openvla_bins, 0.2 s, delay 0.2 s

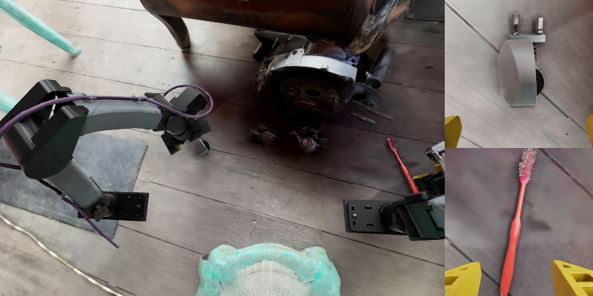R 562 71 677, -3 -13 99, 87 -48 -4, 52. L -99 -31 802, 17 21 96, 85 -53 -3, 93. Camera 844, -16 -24 -96

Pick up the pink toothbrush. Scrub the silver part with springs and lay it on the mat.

128 128 128 128 128 128 139 129 128 128 128 128 127 255
